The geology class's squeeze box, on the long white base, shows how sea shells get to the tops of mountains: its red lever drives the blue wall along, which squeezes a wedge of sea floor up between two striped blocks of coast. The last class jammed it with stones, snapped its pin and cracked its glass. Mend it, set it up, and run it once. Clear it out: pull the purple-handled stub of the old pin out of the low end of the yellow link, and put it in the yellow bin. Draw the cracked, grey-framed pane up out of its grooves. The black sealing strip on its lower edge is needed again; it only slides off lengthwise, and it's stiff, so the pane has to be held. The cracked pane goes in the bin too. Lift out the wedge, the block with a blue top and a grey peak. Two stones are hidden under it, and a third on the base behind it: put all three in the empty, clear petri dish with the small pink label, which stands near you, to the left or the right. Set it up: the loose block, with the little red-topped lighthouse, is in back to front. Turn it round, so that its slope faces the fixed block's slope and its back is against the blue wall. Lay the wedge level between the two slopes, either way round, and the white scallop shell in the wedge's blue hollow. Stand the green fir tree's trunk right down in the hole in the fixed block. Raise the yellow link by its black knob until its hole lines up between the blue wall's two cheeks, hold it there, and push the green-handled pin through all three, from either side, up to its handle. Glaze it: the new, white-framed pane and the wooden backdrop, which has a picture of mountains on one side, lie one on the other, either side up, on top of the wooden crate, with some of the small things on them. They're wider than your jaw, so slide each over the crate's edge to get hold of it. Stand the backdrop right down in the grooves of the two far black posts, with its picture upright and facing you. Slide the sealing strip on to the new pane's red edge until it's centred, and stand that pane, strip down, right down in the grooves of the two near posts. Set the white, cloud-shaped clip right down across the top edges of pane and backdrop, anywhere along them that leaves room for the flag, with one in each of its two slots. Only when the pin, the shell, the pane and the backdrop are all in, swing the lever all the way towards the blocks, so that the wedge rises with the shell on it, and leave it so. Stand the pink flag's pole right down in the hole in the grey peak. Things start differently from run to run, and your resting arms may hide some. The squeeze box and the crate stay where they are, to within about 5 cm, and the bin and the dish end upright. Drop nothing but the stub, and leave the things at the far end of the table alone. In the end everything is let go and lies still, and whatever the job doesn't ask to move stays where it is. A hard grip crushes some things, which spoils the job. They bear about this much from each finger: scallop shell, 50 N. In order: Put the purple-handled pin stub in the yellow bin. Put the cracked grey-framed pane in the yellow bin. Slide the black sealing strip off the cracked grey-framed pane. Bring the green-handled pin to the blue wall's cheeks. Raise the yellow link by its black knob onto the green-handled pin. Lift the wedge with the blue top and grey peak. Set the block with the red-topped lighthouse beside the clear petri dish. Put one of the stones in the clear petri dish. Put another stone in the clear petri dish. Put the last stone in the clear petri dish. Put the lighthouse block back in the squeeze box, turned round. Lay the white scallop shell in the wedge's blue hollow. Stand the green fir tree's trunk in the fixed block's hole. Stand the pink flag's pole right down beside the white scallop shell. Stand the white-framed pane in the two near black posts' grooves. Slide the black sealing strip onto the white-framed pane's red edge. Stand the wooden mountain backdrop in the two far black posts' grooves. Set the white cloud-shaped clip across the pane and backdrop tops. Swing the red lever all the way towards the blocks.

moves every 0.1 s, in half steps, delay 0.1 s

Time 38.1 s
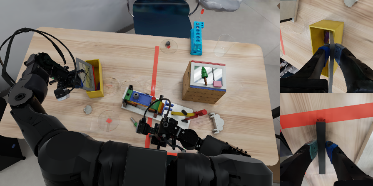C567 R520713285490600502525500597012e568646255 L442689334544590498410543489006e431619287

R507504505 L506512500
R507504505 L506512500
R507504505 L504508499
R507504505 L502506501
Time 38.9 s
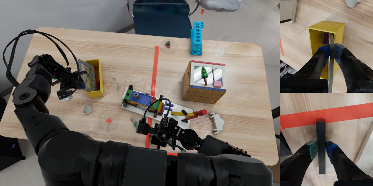C567 R520713285490600502525500597012e568646255 L444692334543590498410543489006e433621288

R507504505
R507504505
R507504505500502500515 L500500500500500500535
R507504505498502499515 L500500500500500500535
R508502503499502497511 L500500500500500500525
R506500502 L500500500500500500506
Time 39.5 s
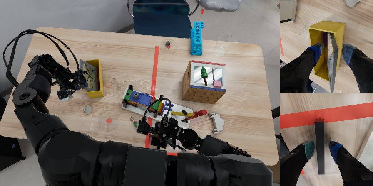C567 R520714285490600503525500597024e568646255 L444692334543590498410543489036e433621288

hold
hold
hold
R503488503 L496486501
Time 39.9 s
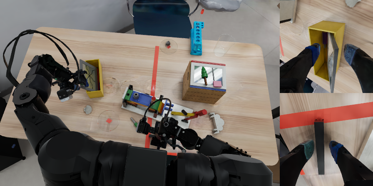C567 R520714285490599503525500597025e568646255 L444692334543590498410543489039e433620288

R506476506500504500500 L489472502
R509454510 L484456498501496498500
R521442512 L479446494501492498500
R532438522504502499507 L497460480498486499519
